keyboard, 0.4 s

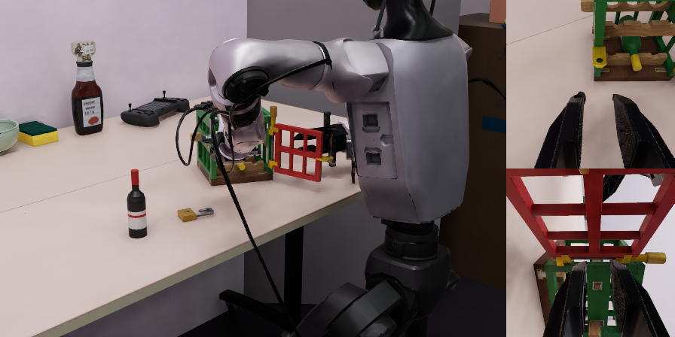R 91 388 1283, -90 2 -43, -1 -100 -2, 19. L -55 376 1176, -25 49 83, 96 3 28, 22. Camera 466, 0 32 95, 100 0 0

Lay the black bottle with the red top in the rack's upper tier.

R> x1 L> a24 r20 s36 k9 l3
